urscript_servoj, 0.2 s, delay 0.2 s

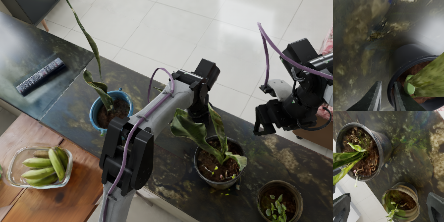R joints 23 110 105 -78 -24 4, 327 -95 215, -5 42 -91, 35 -85 -41, 80. L joints -27 135 113 -60 -3 -116, 435 95 58, 13 -1 -99, 99 -2 13, 13. Camera -37 6 947, 49 19 -85, 8 -98 -17
servoj([0.4089, 1.9115, 1.8285, -1.3630, -0.4131, 0.0689]) # right
rq_move(28) # right
servoj([-0.4744, 2.3628, 1.9652, -1.0545, -0.0471, -2.0245]) # left
rq_move(219) # left

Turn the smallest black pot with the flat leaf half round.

rq_move(27) # right
servoj([-0.4752, 2.3578, 1.9571, -1.0472, -0.0479, -2.0288]) # left
rq_move(255) # left
